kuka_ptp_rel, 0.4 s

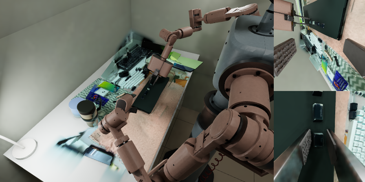R joints -31 61 18 -97 60 73 -29, 437 -180 45, 23 31 -92, 97 -1 24, 26. L joints -106 -79 115 -103 -66 73 146, 447 111 117, 10 -87 -47, 3 48 -88, 82. Camera 137 677 822, 32 -65 -69, -90 -44 0

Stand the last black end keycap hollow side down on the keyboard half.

R: PTP_REL {A1 3.27, A2 -0.19, A3 1.03, A4 -2.24, A5 2.97, A6 3.88, A7 1.52}
R: GRIP(49.6)
L: GRIP(81.7)
